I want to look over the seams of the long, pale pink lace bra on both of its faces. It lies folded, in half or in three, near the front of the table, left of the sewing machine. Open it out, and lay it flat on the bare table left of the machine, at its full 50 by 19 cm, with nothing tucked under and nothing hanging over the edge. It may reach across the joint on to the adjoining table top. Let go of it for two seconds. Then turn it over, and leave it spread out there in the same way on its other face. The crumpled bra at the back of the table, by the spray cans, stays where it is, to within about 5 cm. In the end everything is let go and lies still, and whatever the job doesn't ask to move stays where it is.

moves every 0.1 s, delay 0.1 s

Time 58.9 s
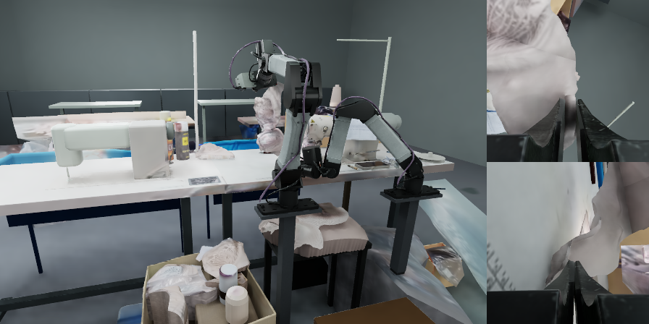C516 R555602575452514587514404523000 L526512577496535594475409533009

R515470485502505512500 L498496496506503501491
R515472487502505512500 L499495497505503502492
R516473486502504512500 L498496496505503502491
R514475487502504511500 L498496496505503501491
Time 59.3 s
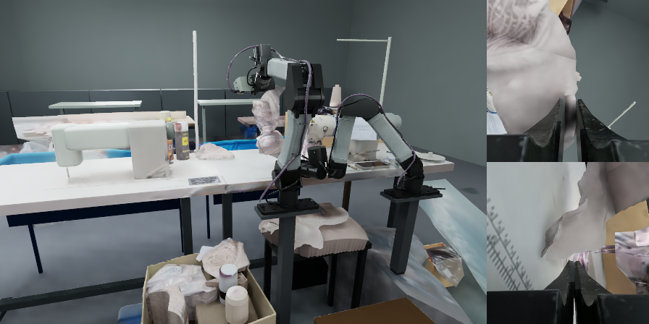C516 R559601570453512587515404522000 L525515576496534594476408532009

R512476489501504511500 L498496497504503501492
R511475491501504511500 L499495497504503501491
R511475491501503511500 L499495497504502501491
R511476491501503511500 L499496497504502501491
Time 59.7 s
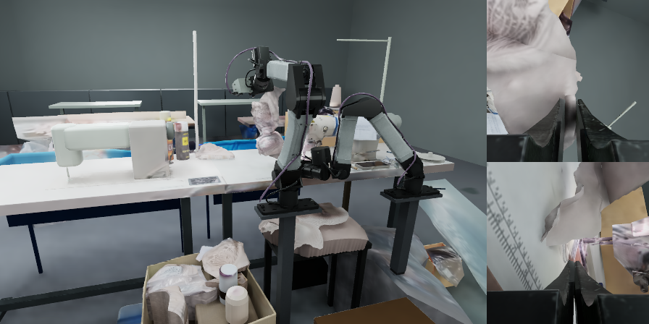C516 R561600566453512588516404521000 L524516575496533594476408532009

R510478491501503511500 L499496497504502501491
R508478493501503511500 L500494498504502501491
R507478496501503510500 L501493498504502501491
R506478498500503510500 L501491498504502501491
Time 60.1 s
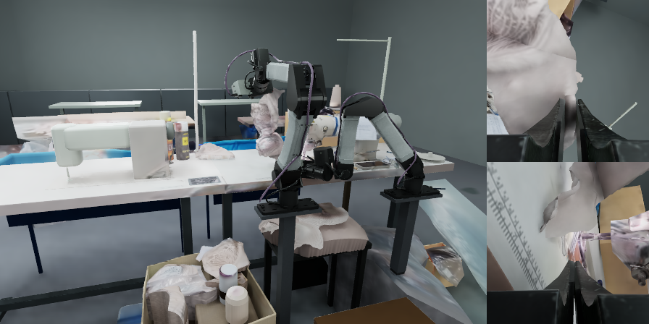C516 R563599564453511588516404521000 L523518575496533594475408532009

R505479498500503510500 L501491498504502501491
R505480498500503510500 L501491499504502501491
R506482498501503509500 L501492499504502501491
R504484499501503508500 L501493499503502501491
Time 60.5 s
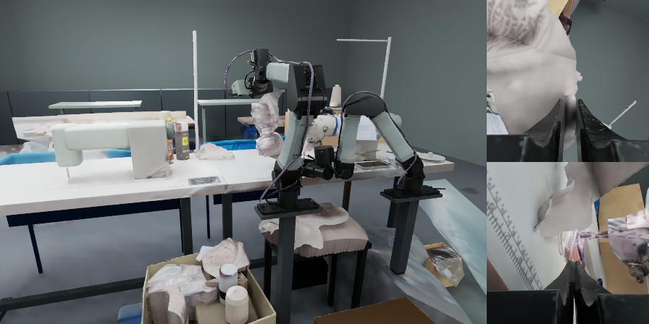C516 R563597564454510588519404521000 L523517575497532595476408530009

R502489499500502506500 L501495499
R501494500500501503500 L501498500
R501498499
hold
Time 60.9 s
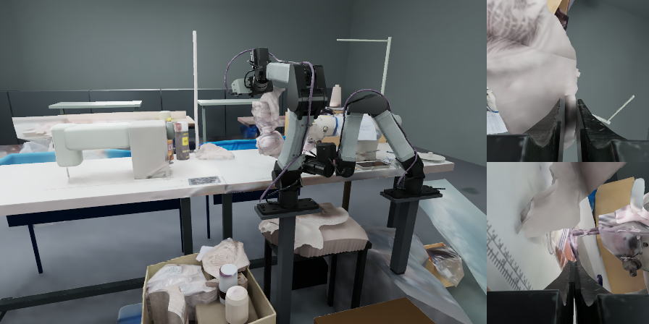C516 R564593564455506589526405520000 L524515574498530595477407529009

R500502500
hold
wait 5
R511492498497502502514 L489510497500501502491
R522482496494505504508 L480520494500502505492
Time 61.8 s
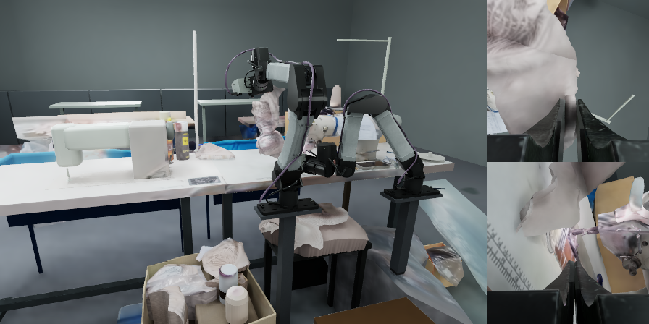C516 R564593564455506589526406520001 L523515574498530595477407529009

R532474495491508506506 L472530492500503506491
R524481496493508505500 L484522495500504505491
R527489495491508502505 L487518496502506506491
R533496494490509498505 L485518496503507507492
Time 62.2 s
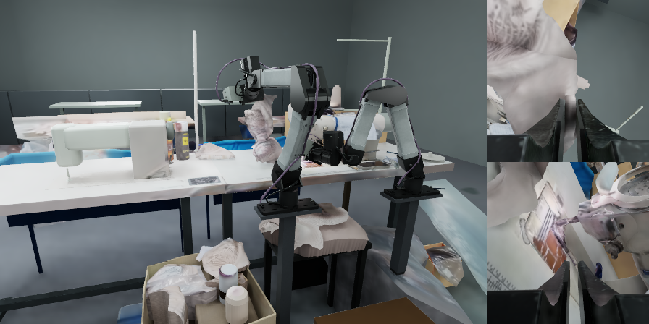C516 R570582563459506591539411523007 L514524572496532595480407530009

R541490493488510499500 L476527494502507508491
R531492495491509499500 L483522496501506506491
R533495495491509498507 L485524498500507506491
R536500494490509495507 L483528498500508507492
